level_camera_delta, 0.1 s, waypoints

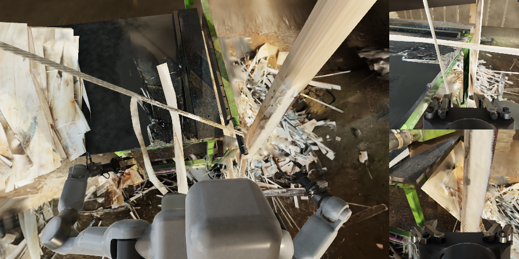R 464 1094 283, -33 58 75, 91 -1 41, 89. L -371 1230 340, 81 44 37, 42 -2 -91, 44. Camera 2064, 0 91 41, 100 1 0

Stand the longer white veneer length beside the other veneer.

L523526482505502502501
